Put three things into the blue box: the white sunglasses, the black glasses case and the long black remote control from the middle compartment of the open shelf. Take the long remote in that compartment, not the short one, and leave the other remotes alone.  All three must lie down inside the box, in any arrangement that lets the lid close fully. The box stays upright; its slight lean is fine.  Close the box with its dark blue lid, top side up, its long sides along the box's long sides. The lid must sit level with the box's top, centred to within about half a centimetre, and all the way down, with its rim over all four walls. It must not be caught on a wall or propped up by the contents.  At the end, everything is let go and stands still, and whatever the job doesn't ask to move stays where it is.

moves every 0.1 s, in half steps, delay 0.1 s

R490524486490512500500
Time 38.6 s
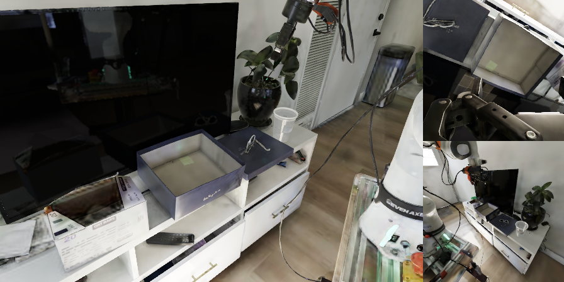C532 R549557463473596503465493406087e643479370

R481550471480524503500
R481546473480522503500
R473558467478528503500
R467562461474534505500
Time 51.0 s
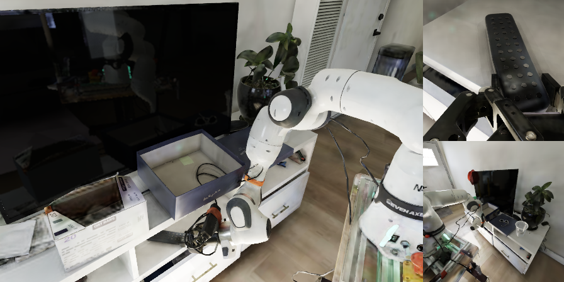C532 R480725432415546524527501596052e567583432

R506500504502500500460
R506500504
R506500504
R506500504
R506500504
R516494499
R528486497
R546480492
R560472488
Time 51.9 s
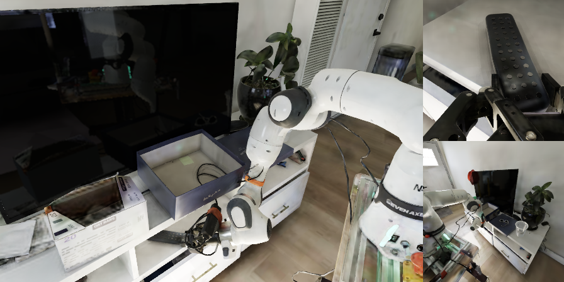C532 R481725432414546524527500596052e567583433

R573464481
R581454479500496498490
R585442471502490496490
R585430467504484494490
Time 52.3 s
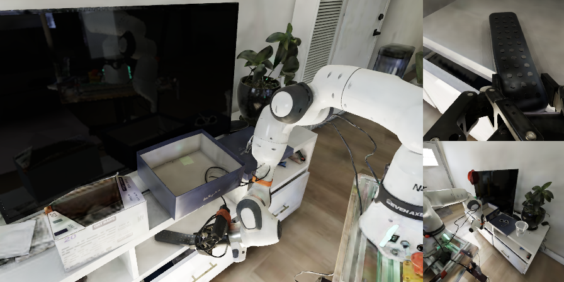C532 R492725429415548523526500597051e569579436

R563430474504486494490
R559418468504480492490
R561408462506472490490e517392531
R562396452508462488490e511374526
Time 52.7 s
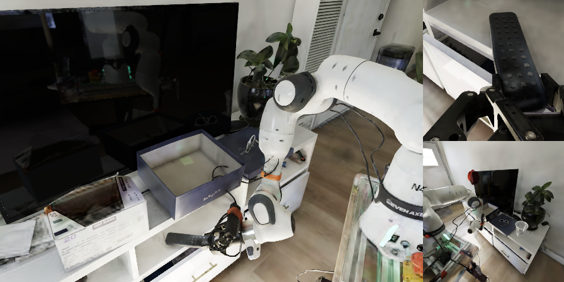C532 R502720425416552516518498598050e571570440

R566388448507458484490
R564380448509454482490
R562376444509452480490
R542398456507464486490
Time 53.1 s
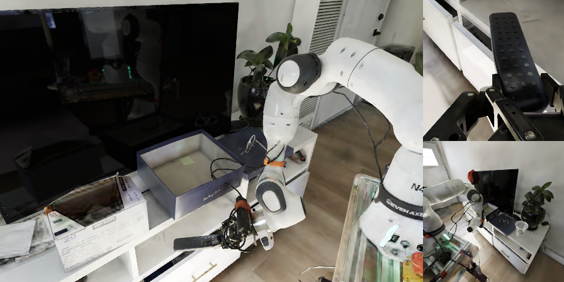C532 R511709418419559501497494600050e571557441

R527424471506476492490
R513450480504486498490
R507468482504490500490
R505476486502492500490
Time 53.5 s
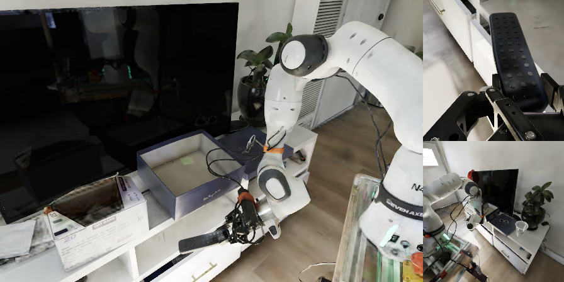C532 R514702416422562495489493599050e571547440

R504478488502494500490
R502476490
R500476492
R500476492
R500476492
R500476492
R500476492
R500478492
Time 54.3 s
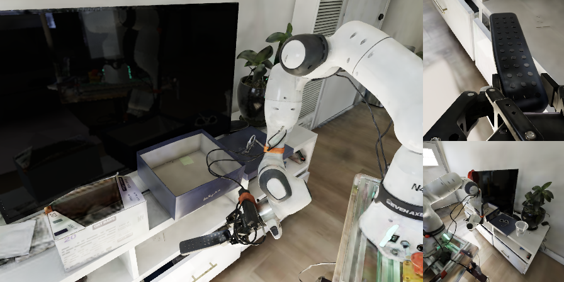C532 R514702415422563495487493599050e571546440

R498482494
R498488496
R498494496
R498498498
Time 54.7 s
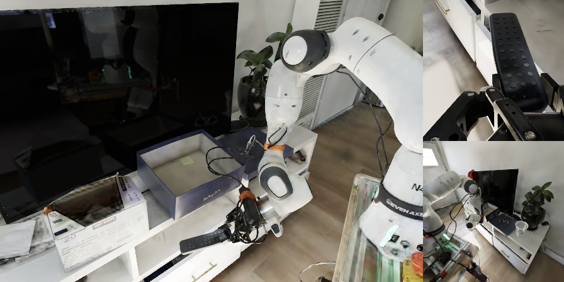C532 R514699415422563494486492599050e571544440

R498502498
R496502498
R496502498
R496502498
R496502498
R496502498
R496502498
hold
R498504502
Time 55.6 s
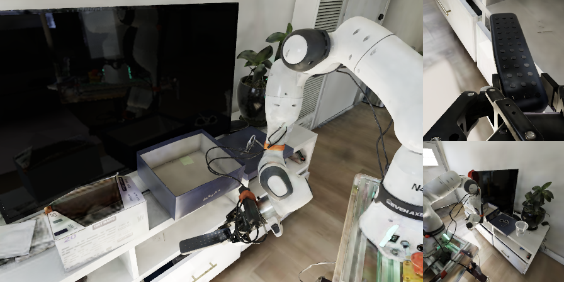C532 R514699414422562494486492599050e571544440

R500504502
R500504504
R500504504
R500470496506486498490
R502434490512472494490
R501400486516460491490
